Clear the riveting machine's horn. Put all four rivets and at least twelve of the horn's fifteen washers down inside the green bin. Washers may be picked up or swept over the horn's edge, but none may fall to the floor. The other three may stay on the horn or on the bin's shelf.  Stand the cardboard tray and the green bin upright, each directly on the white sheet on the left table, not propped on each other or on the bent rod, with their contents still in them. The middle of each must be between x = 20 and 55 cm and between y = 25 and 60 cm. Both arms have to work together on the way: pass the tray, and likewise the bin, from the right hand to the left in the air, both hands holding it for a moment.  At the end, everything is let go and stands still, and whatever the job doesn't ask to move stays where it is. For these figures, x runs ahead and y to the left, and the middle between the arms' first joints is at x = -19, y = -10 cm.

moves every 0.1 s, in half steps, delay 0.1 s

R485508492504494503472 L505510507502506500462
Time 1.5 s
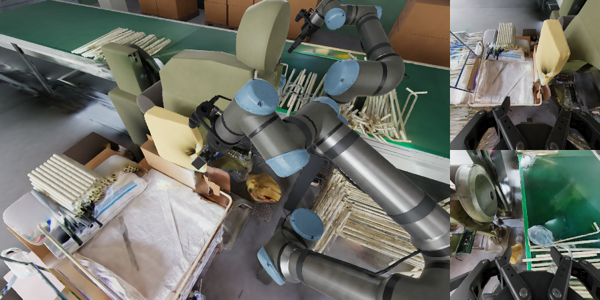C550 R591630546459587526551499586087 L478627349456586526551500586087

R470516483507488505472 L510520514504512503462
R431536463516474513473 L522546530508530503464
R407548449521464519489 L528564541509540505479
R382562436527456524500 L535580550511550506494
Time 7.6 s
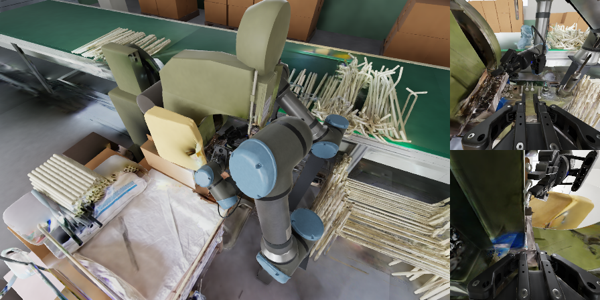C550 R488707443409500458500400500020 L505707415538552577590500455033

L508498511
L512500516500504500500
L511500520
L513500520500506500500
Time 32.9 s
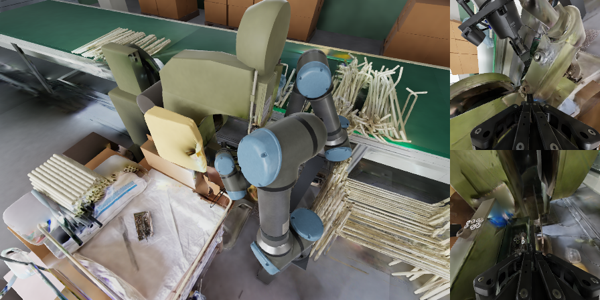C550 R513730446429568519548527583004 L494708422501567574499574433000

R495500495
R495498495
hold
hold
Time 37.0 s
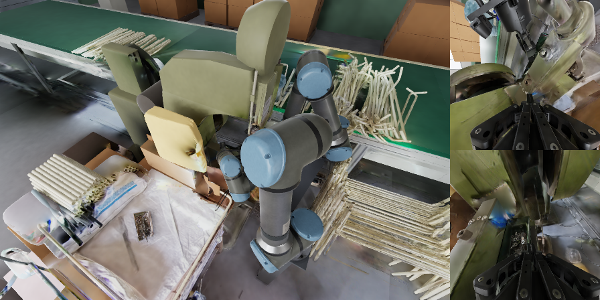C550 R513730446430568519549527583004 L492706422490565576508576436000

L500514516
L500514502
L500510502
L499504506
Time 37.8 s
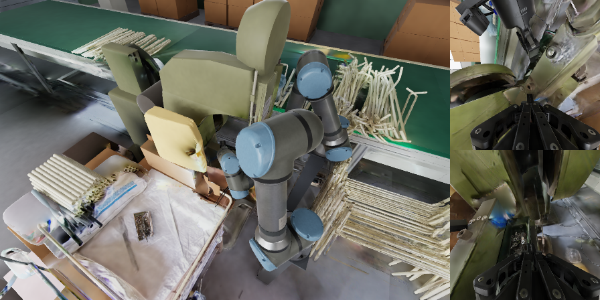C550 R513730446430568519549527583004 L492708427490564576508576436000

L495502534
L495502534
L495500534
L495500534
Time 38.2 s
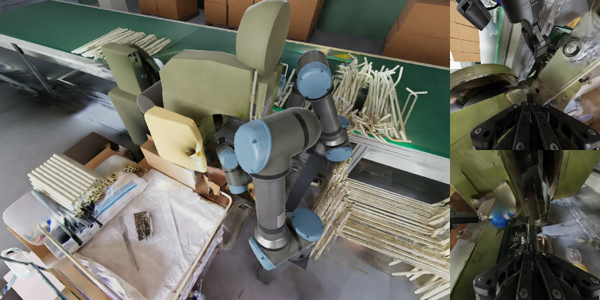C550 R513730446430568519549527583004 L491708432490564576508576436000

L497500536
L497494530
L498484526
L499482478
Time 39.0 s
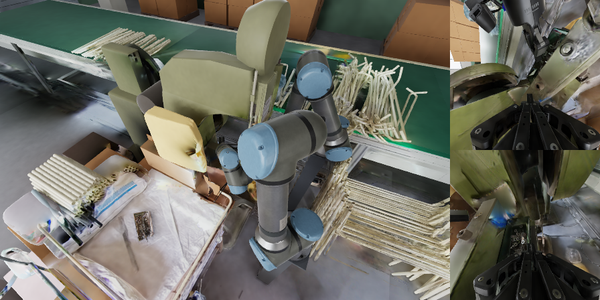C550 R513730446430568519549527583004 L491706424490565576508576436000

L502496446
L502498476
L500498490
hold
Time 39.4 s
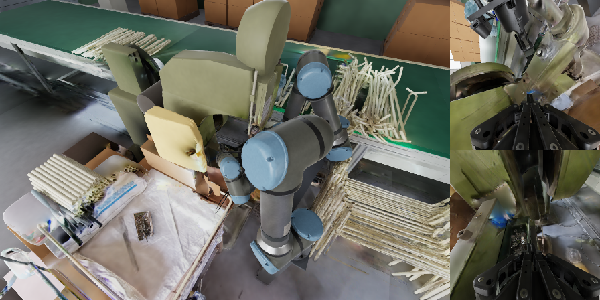C550 R513730446430568519549527583004 L492705417490565576508576436000

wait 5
L495498509499502506500
L489496521496506514500
L473490544489512531500
L462488563485514542500
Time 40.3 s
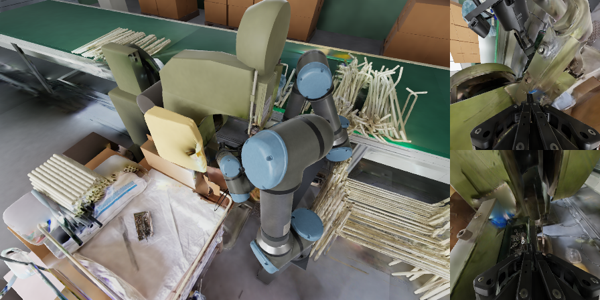C550 R513730446430568519549527583004 L490705421488566574500575434000

L463494569487514543500
L472508563489510533500
L488524539493506517500
L496526524497502508500
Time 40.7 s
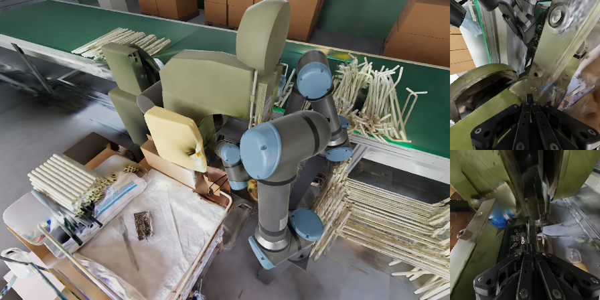C550 R513730446430568519549527583004 L484705432478567571479568429000

L501522506
L502514502
L502504500
L506504499
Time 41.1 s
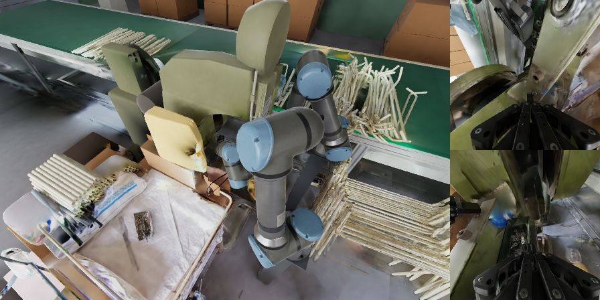C550 R513730446430568519549527583004 L484708433478567571479568429000

L510504500
L514504500
L518502501
L518502499
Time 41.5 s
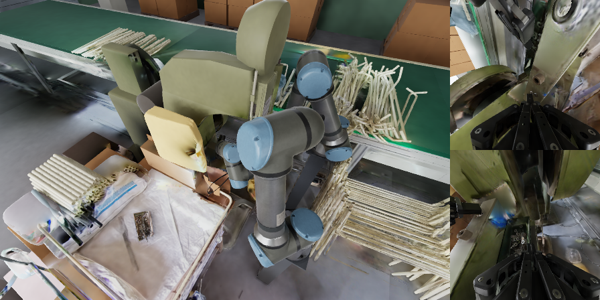C550 R513730446430568519549527583004 L486708433478567571479568430000

L514504498
L510504500
L506498499
L504492499
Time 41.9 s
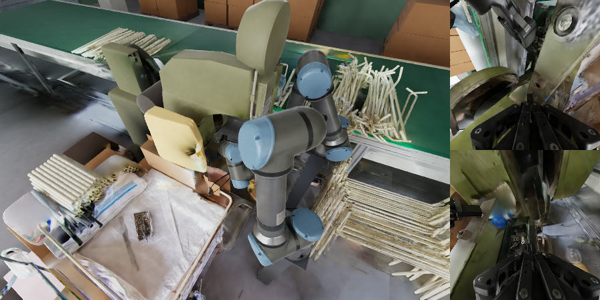C550 R513730446430568519549527583004 L488708434478567571479568430000

L492492489
L480492483
L477502480
L484506487
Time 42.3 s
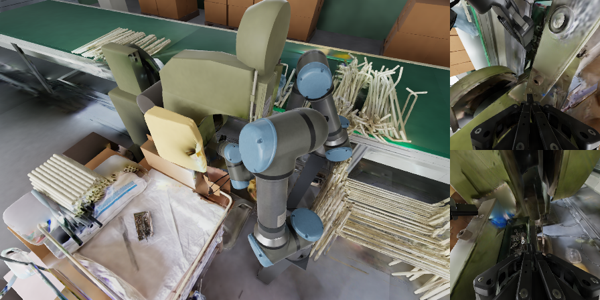C550 R513730446430568519549527583004 L486707431478567571479567429000

L493510493
L496508497
L502504498
L504504499
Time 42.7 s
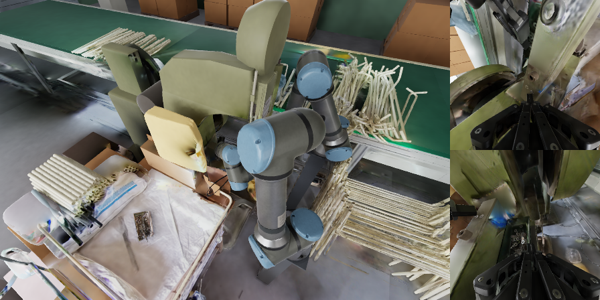C550 R513730446430568519549527583004 L485708430478567571479568429000

L510502500
L514502500
L518502501
L518502501
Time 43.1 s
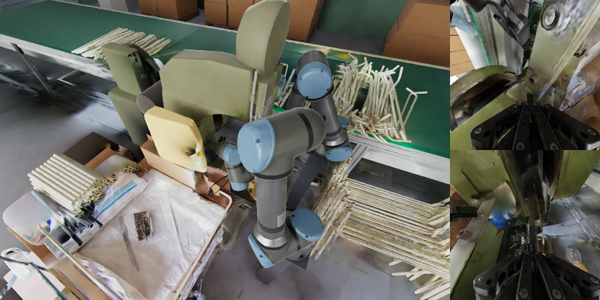C550 R513730446430568519549527583004 L487708431478567571479568430000

L514502500
L510502500
L506496499
L504488499
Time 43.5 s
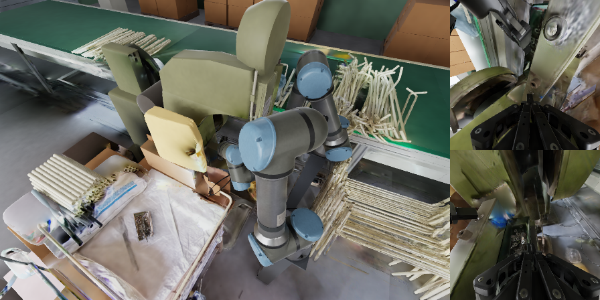C550 R513730446430568519549527583004 L488708431478567571479568429000

L500476476501500496500
L495466453503498494500
L506482436510490473500
L520502436515484452500
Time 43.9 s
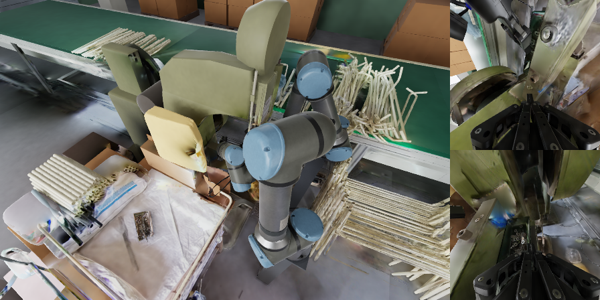C550 R513730446430568519549527583004 L488703425480567572483570430000

L524514451516482450500
L517512466512488463500
L508506485506494485500
L503504492503498492500
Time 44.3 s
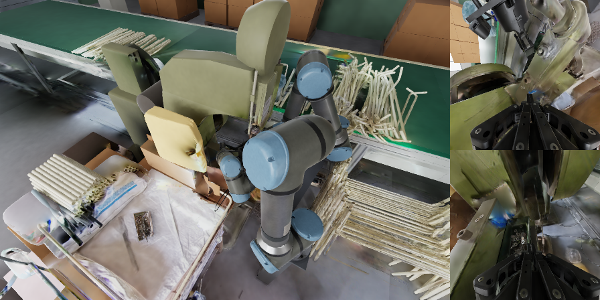C550 R513730446430568519549527583004 L492705418490564576508577436000

hold
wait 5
L500502510
L499502520
L495502546
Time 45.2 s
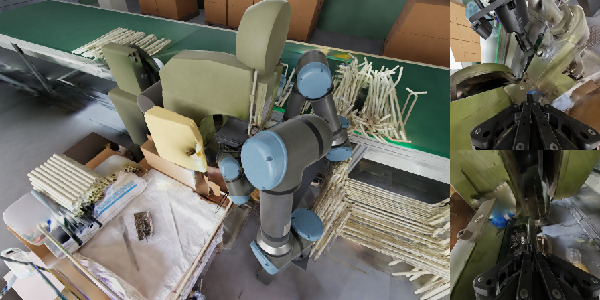C550 R513730446430568519549527583004 L492705419491564576508577436000

L493502562
L494508554
L497516532
L498516512
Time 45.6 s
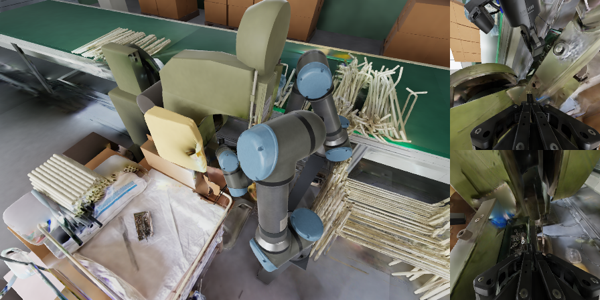C550 R513730446430568519549527583004 L491707427491564576508577436000

L499510508
L497502506
L498500510
L497500520
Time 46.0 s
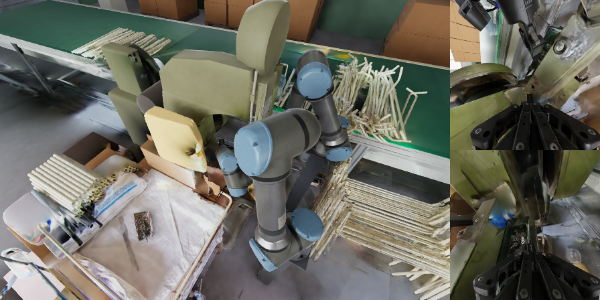C550 R513730446430568519549527583004 L491708428491564576508577436000

L496500528
L495500534
L495500534
L497500534
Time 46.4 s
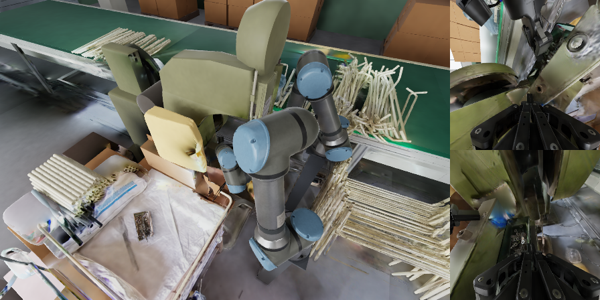C550 R513730446430568519549527583004 L490708433491564576508577436000

L495500534
L498490528
L497480522
L504478474
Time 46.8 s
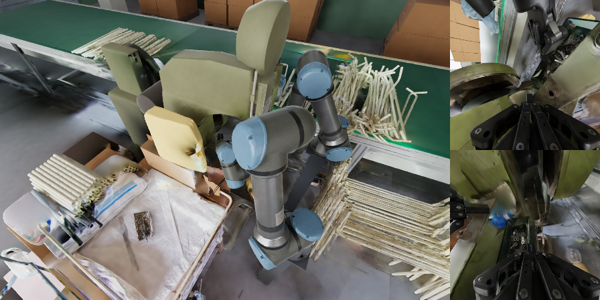C550 R513730446430568519549527583004 L490708438491564576508576436000

L506482432
L511492399
L511492403
L509496427
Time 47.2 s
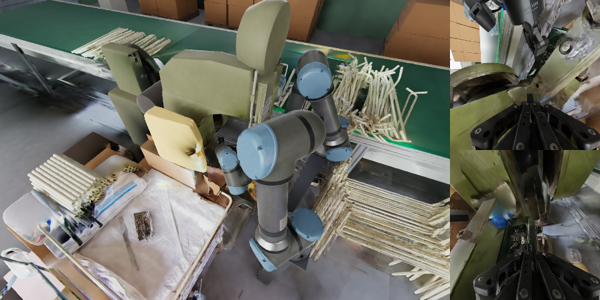C550 R513730446430568519549527583004 L491706424491564576508576436000

L506496448
L501496478
L500496490
hold
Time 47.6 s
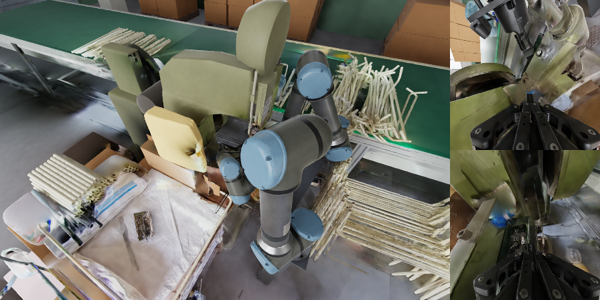C550 R513730446430568519549527583004 L492706418491564576508577436000

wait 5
R503494507500494500496 L501494482500496498500
R510492514500492500496 L503490466501492496500
R524484530500484500496 L510482423498484484500
R534480542500480502496 L516476395498478475500
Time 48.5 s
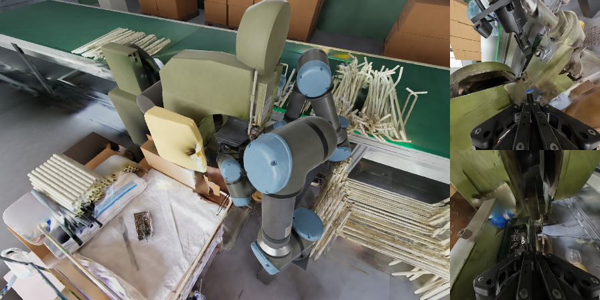C550 R514730447429569515545527585004 L492704412489564576513576437000

R547474548500470502496 L529472387494472459534
R553476540500464502496 L539474403492472448534
R557478525502458500496 L547476420489474440532
R555482512502456502496 L546478424489476438520
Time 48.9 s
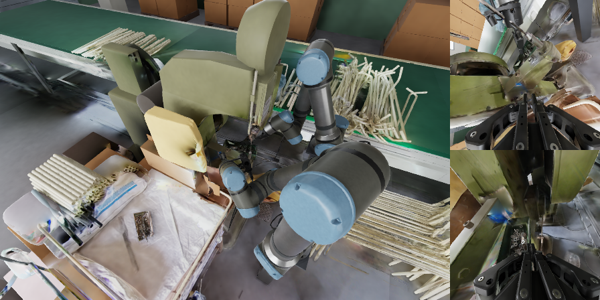C550 R524726455427569500525527593004 L498699393497570571545565438025

R555484498500454502496 L551480433489478440509
R553486496500456502496 L557480434489478440500
R550486493500458500496 L583490444483486441500
R546488493502462500496 L604500453481492440500
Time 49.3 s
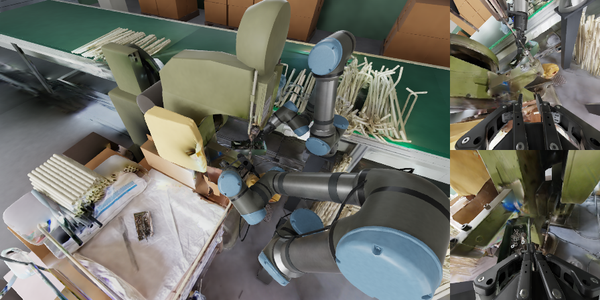C550 R533724454430568480499527596004 L509696381515573566573537442034

R542488488500464500496 L627516477477506452500
R541488486500466502496 L634526494477512462500
R539486482500464502496 L641532519479518477500
R540486480500464502496 L637530533485514481500
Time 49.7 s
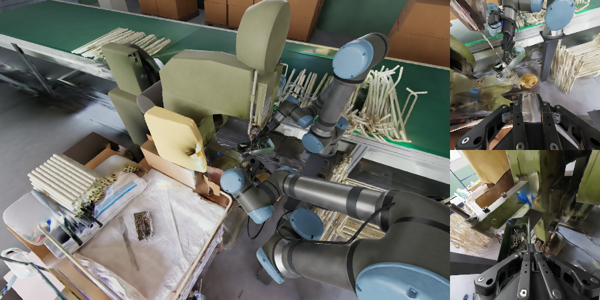C550 R541722452436568464477527593004 L533699379538575554575509435034

R543484468500460500496 L624522561491510495500
R548484463500458500496 L614516578494506501500
R550482449502456500496 L603510597498502510500
R550482439500456502496 L598510602500500512500
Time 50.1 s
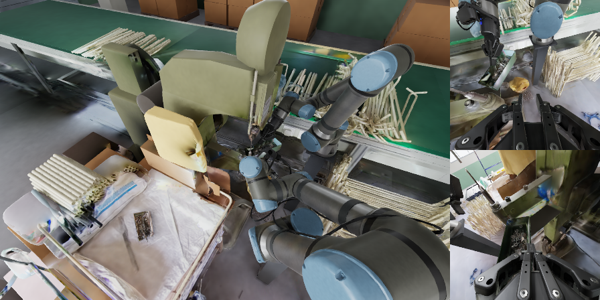C550 R550719445447568449454527584004 L554702393541576549572506431034

R547482430500456500496 L587514606500498510500
R547482430500456500496 L579518607501500508500
R535486445502468500496 L556516585
R526490461500478500496 L537512560
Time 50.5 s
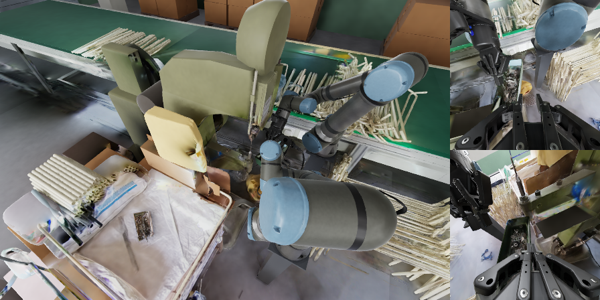C550 R558716433462568437433527569004 L568704411537578550571511431034

R511496483500490500496 L516506527
R505498493 L506502511
L500500500
hold
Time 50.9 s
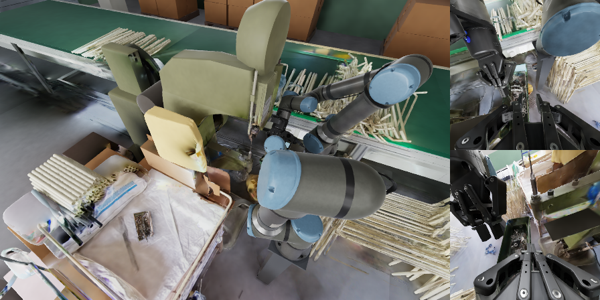C550 R559715431465568436430527566004 L570705415537578550571511431034

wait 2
L503508505
L506514511500498500500
L513528522500496500500
L516538529500494500500
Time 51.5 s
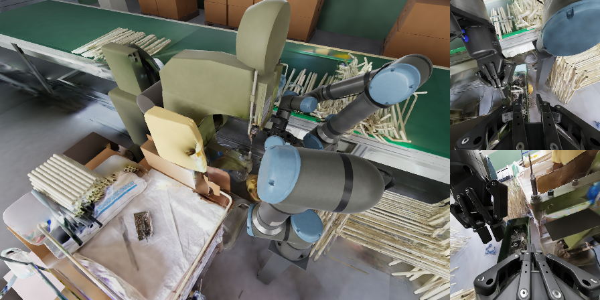C550 R559715431465568436430527566004 L571707417536578551572511432034

L514548524
L509546520
L505536509
L503526507
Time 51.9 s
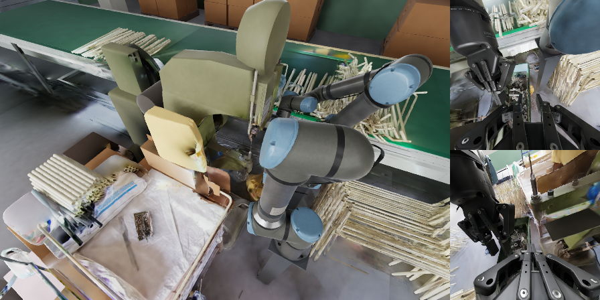C550 R559715431465568436430527566004 L573715421536578551573511433034

L502512502500500500466
L500506500498500500466
L500500500500500500467
L500500500500500500482
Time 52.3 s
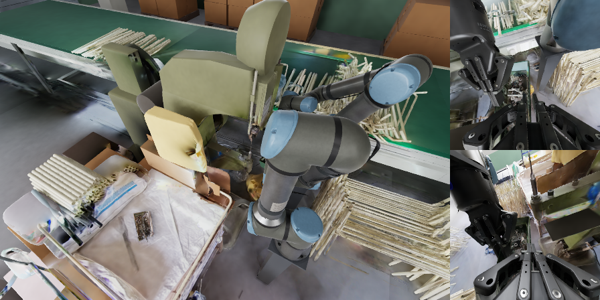C550 R559715431465568436430527566004 L574716421536579551573510433004

hold
hold
hold
hold
R500500500500500500526
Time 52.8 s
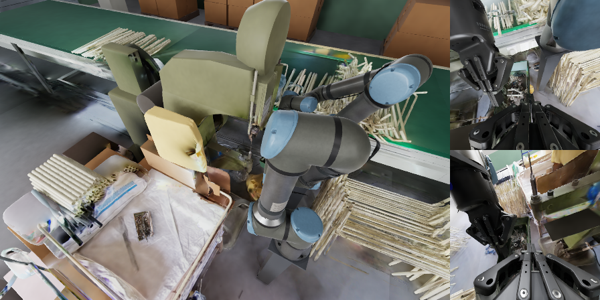C550 R559715431465568436430527566004 L574716421536578551573510433004

R500500500500500500526
R500500500500500500526
R502502500500500500515
R505492505
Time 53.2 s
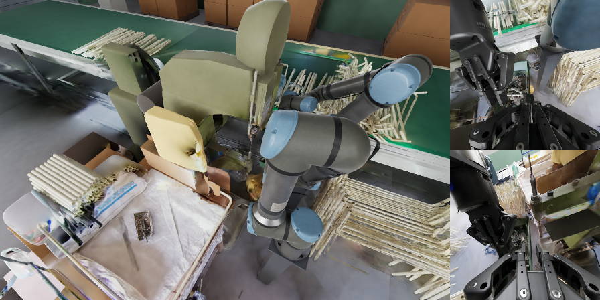C550 R559715431465568436430527566030 L573716421535578551573511433004

R510482512
R522456526 L494494489
R533438537 L486490476
R545436551 L466478446
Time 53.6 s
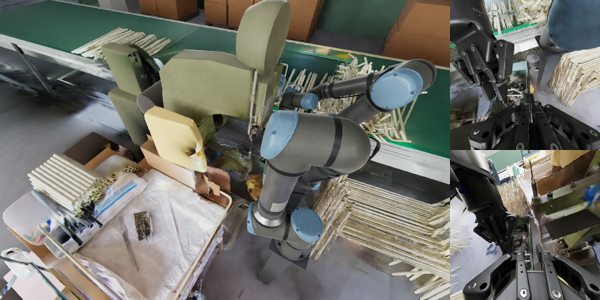C550 R563709434465568435430528566030 L572716419535578551573511433004

R550446558 L453470426500498500496
R543466549 L439460412
R531476537 L437460409500496500496
R516492517 L427456406500492500496
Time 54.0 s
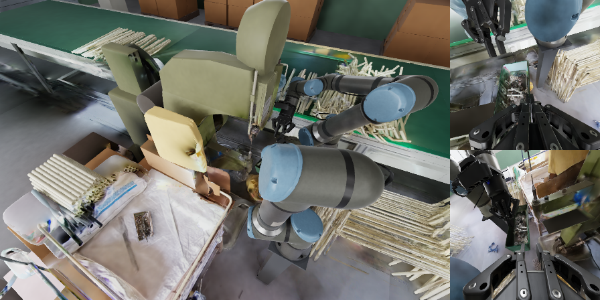C550 R570701443465568435430527566030 L563710405535578551574511434004

R507496509 L422454401500488500496
L414450402500484500496
L412450402500482500496
L409448405500480500496
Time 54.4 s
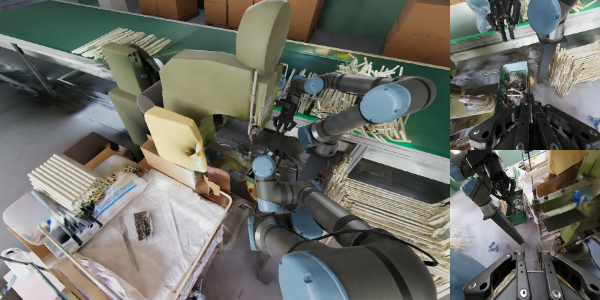C550 R571701444465568435430527566030 L548702387530579554580510441004

L409448405502480500496
L405454409502476500496
L398462410502472500496
L390470414500464500496
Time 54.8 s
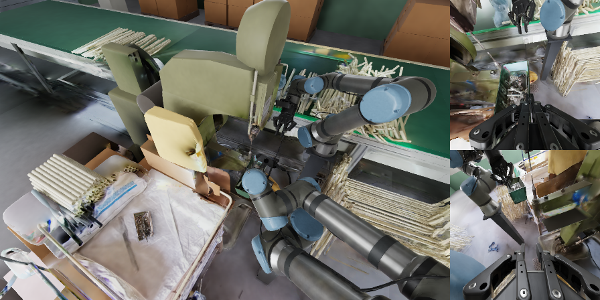C550 R571701444465568436430527566030 L531694370522578558588510453004

L387476416500460500496
L385484420500456500496
L382488421500456500496
L380496427500454500496
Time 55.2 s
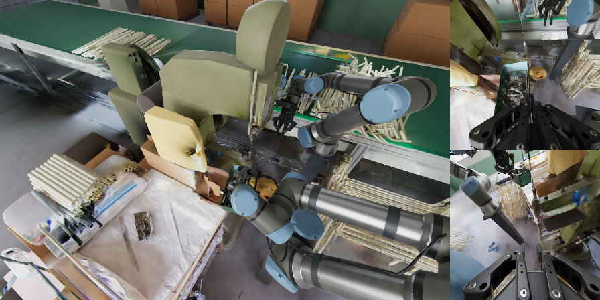C550 R571701444465568436430527566030 L510691355506579562597510478004

L375500428500456500496
L374516436500458500496
L371526442500462500496
L373544456500468500496
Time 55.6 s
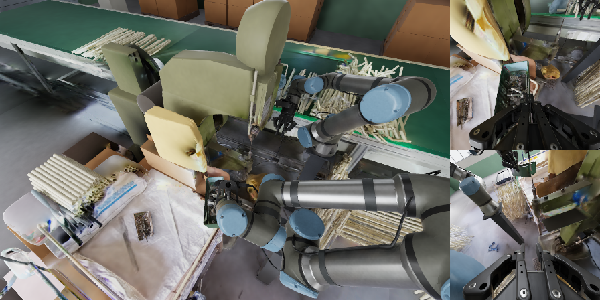C550 R571701444465568436430527566030 L488693343490579561599510504004

L374552463502472500496
L379566473500478500496
L380570478500478500496
L391578496500482500496
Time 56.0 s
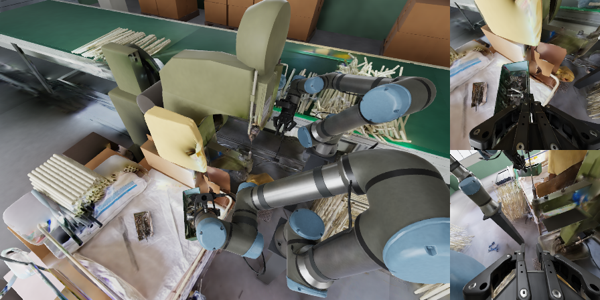C550 R571701444465568436430527566030 L466704338480579559598510519004

L406582508500486500496
L429586528500492500496
L442584538
L454586548
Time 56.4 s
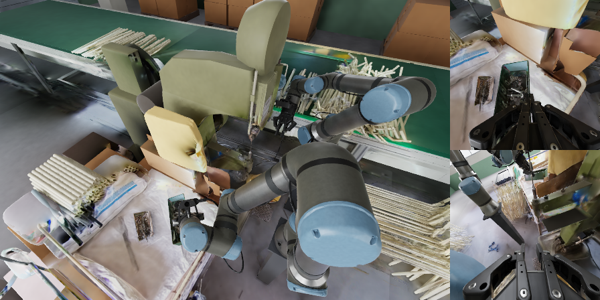C550 R571701444465568436430527566030 L452720341476579557596510526004

L456586548
L473572534
L483556520
L493540507
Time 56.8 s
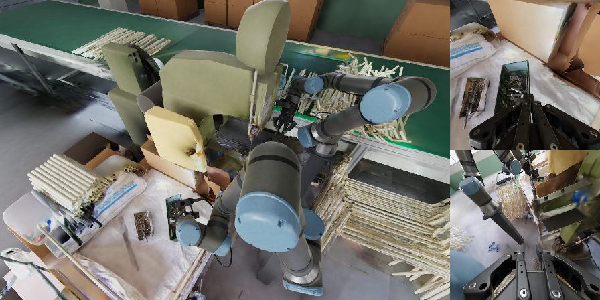C550 R571701444465568436430527566030 L446733347476579557596510526004

L495538503
L498526502
L498518500
L498506500
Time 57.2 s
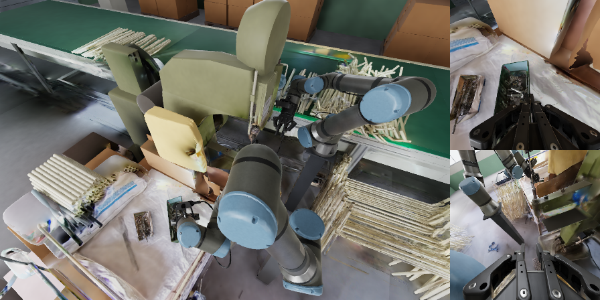C550 R571701444465568436430527566030 L446739348476579557596510526004

hold
hold
hold
L498500502500500500526
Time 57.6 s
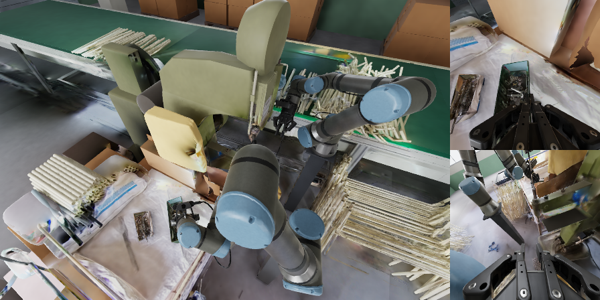C550 R571701444465568436430527566030 L446739348476579557596510526004

L498500502500500500526
L500500500500500500525
L502502498500500500514
L505494497
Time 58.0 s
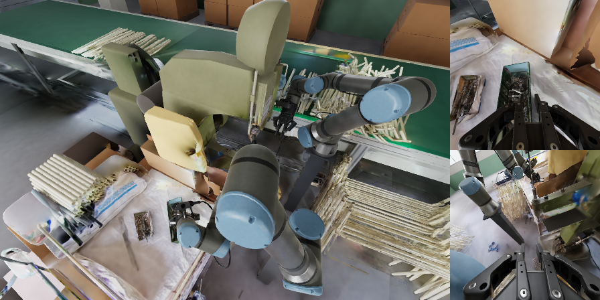C550 R571701444465568436430527566030 L446739348476578557596511526030

L503486492
L506464485
L507450479
L510434471
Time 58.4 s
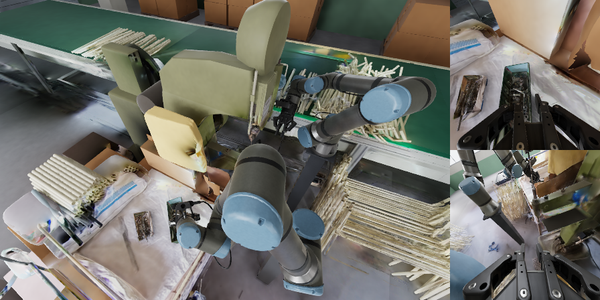C550 R571701444465568436430527566030 L446733346476578557596511526030

L511434465
L513432451
L517432442
L514446449
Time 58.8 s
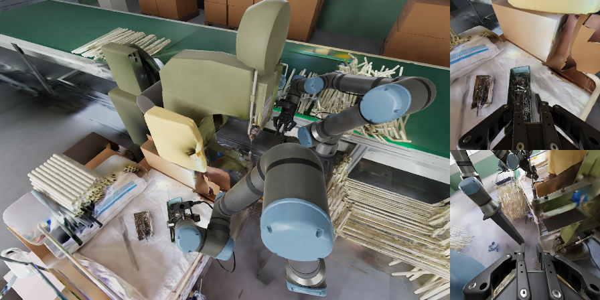C550 R571701444465568436430527566030 L449721338476578557596510526030

L509460465
L504484484
L501492492
hold
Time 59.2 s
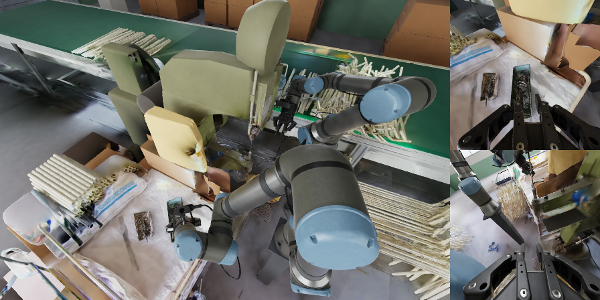C550 R571701444465568436430527566030 L450716333476578557596511526030

hold
hold
hold
hold
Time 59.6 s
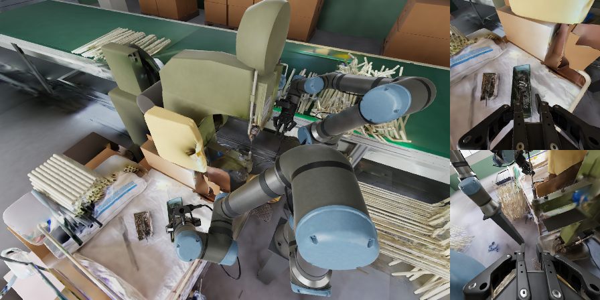C550 R571701444465568436430527566030 L450716333476578557596511526030

hold
hold
hold
hold
